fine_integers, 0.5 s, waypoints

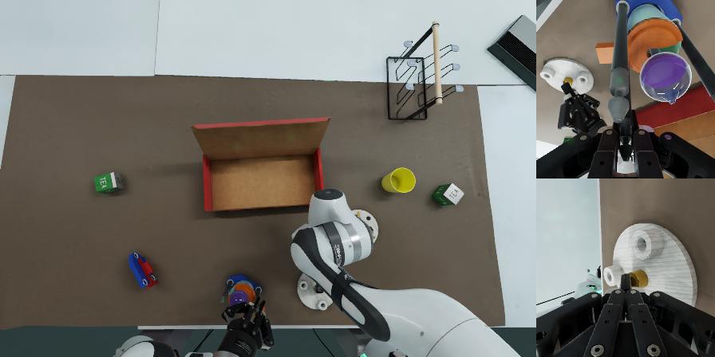R 247 -167 34, -79 -5 -61, 61 3 -79, 0. L 248 15 178, 42 -30 -86, 59 81 0, 13. Camera 458 11 882, 15 -2 -99, 1 -100 2
24711,-16721,3436,-16341,-17304,8534,0,24761,1472,17777,8050,24878,-2265,1271

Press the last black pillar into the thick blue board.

24723,-16919,2444,-16410,-17346,8512,7,24834,1357,17565,8048,24870,-2202,10
